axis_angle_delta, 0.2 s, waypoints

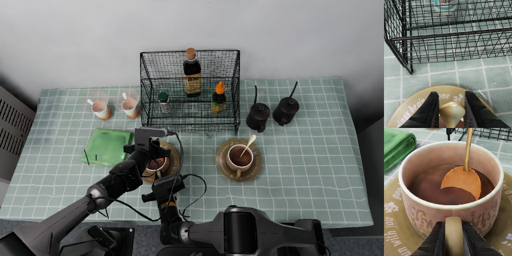R 213 147 53, 86 28 -42, 31 -95 1, 11. L 302 154 150, 69 -11 -72, -15 -99 1, 16. Camera 0 -2 873, 43 3 -90, -2 -100 -5

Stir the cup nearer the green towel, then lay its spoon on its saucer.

right rotation: 0.55 0.71 0.43 0.1; gripper: 0.0
left position: 1.4 0.8 -0.2; rotation: -0.84 0.27 -0.47 1.2; gripper: 0.0
